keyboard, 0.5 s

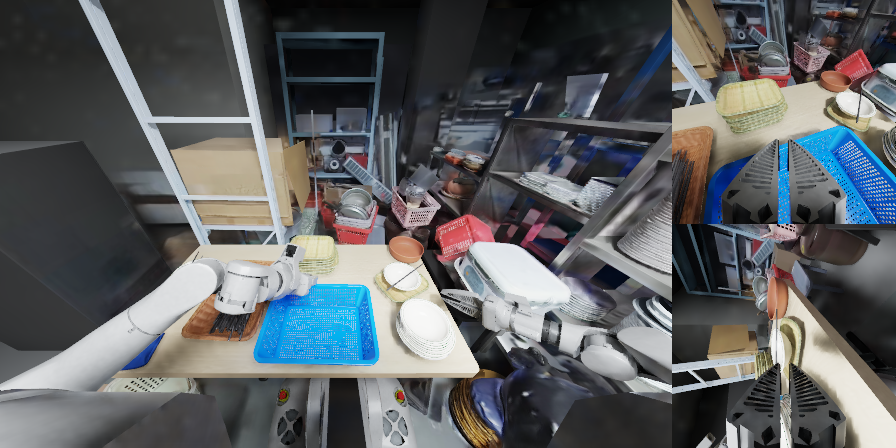R 399 589 430, -63 35 69, 23 94 -27, 14. L -82 518 449, 27 71 66, 94 -3 -35, 15. Base. Camera 683, 0 55 84, 100 0 0

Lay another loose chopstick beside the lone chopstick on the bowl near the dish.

R> z2 L> a61 r2 s11 k1 q5
